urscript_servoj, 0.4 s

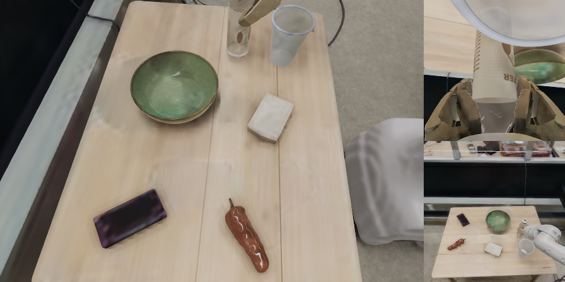R joints -50 54 74 94 -79 33 -145, 587 -217 141, 69 17 -70, -24 97 0, 57. Camera 614 338 554, 3 -46 -89, -100 -7 0
servoj([-0.8661, 0.9390, 1.2830, 1.6329, -1.3832, 0.5767, -2.5221])
rq_move(170)

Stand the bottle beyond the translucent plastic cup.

servoj([-0.8656, 0.9668, 1.2791, 1.6293, -1.4182, 0.5755, -2.5086])
rq_move(114)
